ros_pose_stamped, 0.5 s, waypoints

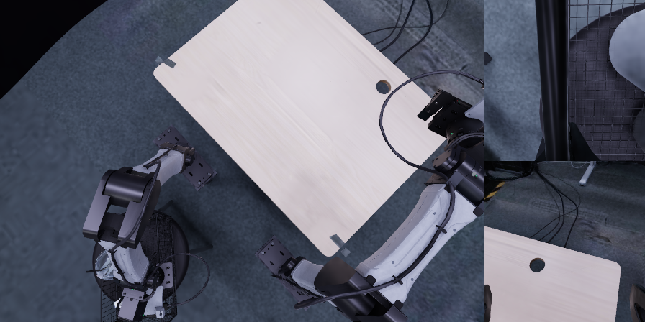R 489 -159 328, 79 27 -55, 31 -95 -1, 97. L -290 5 -45, -10 -21 -97, -82 58 -4, 3. Camera 13 -14 913, 12 13 -99, 73 -68 0
right_pose: {position: {x: 0.4885, y: -0.1592, z: 0.3282}, orientation: {x: -0.870, y: -0.138, z: -0.467, w: 0.079}}
right_gripper: {position: 0.0971}
left_pose: {position: {x: -0.2904, y: 0.0053, z: -0.0452}, orientation: {x: 0.454, y: -0.883, z: 0.072, w: 0.091}}
left_gripper: {position: 0.0030}

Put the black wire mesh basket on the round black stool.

right_pose: {position: {x: 0.4887, y: -0.1591, z: 0.3280}, orientation: {x: -0.870, y: -0.137, z: -0.467, w: 0.079}}
right_gripper: {position: 0.0982}
left_pose: {position: {x: -0.2772, y: 0.0310, z: -0.0696}, orientation: {x: 0.449, y: -0.892, z: 0.030, w: 0.050}}
left_gripper: {position: 0.0000}
